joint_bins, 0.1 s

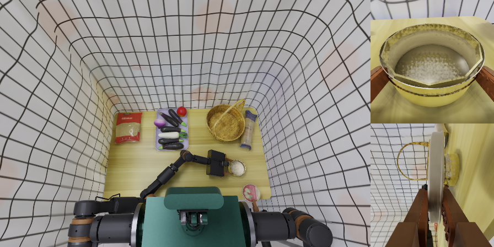R joints 27 -97 -68 -109 -24 -62 121, 84 -338 74, 99 15 -3, -3 -1 -100, 9. L joints -105 -124 133 -70 144 -58 -114, 282 -246 31, -13 -91 -39, -99 14 0, 71. Camera 68 19 1155, 41 0 -91, -1 -100 -1

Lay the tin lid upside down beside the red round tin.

128 128 128 128 128 128 128 14 129 126 129 130 129 130 128 255
